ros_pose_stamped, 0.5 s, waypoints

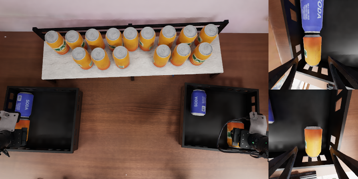R 260 -441 104, 18 -10 -98, -9 -99 9, 85. L 254 504 100, 17 27 -95, -1 -96 -27, 76. Camera 297 -4 849, 19 2 -98, 1 -100 -1
right_pose: {position: {x: 0.2601, y: -0.4407, z: 0.1039}, orientation: {x: 0.994, y: -0.039, z: 0.091, w: 0.046}}
right_gripper: {position: 0.0851}
left_pose: {position: {x: 0.2538, y: 0.5040, z: 0.0997}, orientation: {x: -0.987, y: 0.016, z: -0.082, w: 0.137}}
left_gripper: {position: 0.0759}

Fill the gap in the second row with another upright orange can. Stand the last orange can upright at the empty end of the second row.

right_pose: {position: {x: 0.2646, y: -0.4436, z: 0.0483}, orientation: {x: 0.994, y: -0.039, z: 0.087, w: 0.043}}
right_gripper: {position: 0.0861}
left_pose: {position: {x: 0.2609, y: 0.5216, z: 0.0467}, orientation: {x: -0.988, y: 0.013, z: -0.080, w: 0.133}}
left_gripper: {position: 0.0746}
